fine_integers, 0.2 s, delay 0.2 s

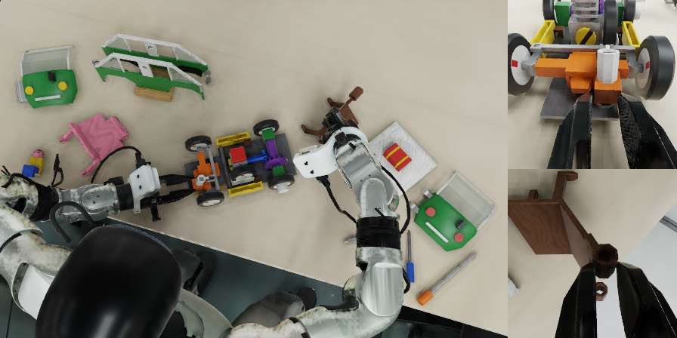R 430 -134 116, 65 35 -67, 30 69 65, 16. L 244 79 31, 58 -77 -25, -80 -60 0, 19. Camera 55 -128 928, 28 11 -95, 36 -93 0
43021,-13388,11595,7087,23400,7697,1567,24353,7901,3099,19058,-9483,14668,1887

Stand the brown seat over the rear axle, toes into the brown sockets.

43933,-13643,13571,7140,22756,8014,0,24353,7901,3099,19072,-9488,14664,0
